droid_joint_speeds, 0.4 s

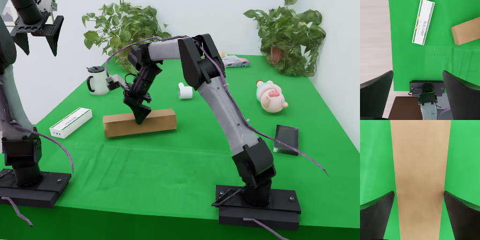R joints 44 138 123 -59 -26 -63, 338 87 69, -13 49 -86, 94 35 6, 87. L joints 11 85 110 -88 4 10, 270 355 318, 44 1 -90, 1 -100 -1, 87. Camera -600 -190 584, 87 11 -49, 12 -99 -1

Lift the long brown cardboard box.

[0.00, 0.00, 0.00, 0.00, 0.00, 0.00, 0.00, 0.00, 0.00, 0.00, 0.00, 0.00, 0.00, 0.00]
